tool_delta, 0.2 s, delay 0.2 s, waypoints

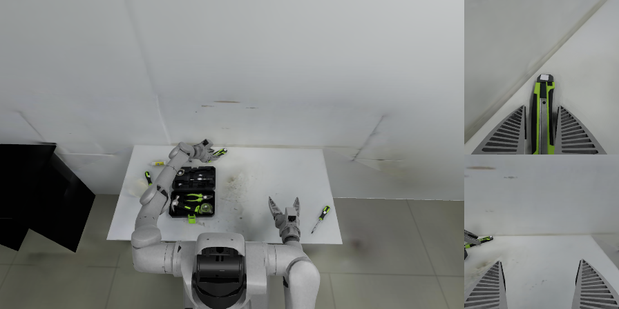R 248 1128 525, 4 39 92, 100 -2 -4, 119. L -99 1326 921, 46 76 46, 60 12 -79, 49. Camera 1353, 0 82 57, 100 -1 0

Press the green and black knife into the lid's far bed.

L498499501500500500499
